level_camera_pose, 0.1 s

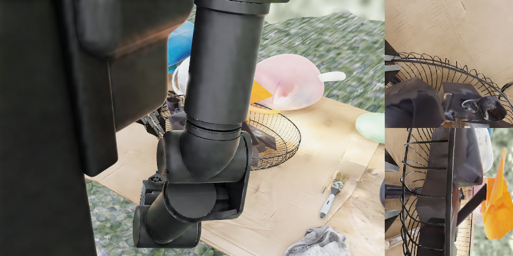R 13 734 907, 45 33 83, 88 1 -48, 48. L -82 638 958, 38 91 18, 83 -42 37, 5. Camera 756, 0 55 83, 100 0 0
R503684477545533583588501452048 L480659489538591518583458537005

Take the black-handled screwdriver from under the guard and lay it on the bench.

R504684479545533583588501452047 L480659489538591518583458537000
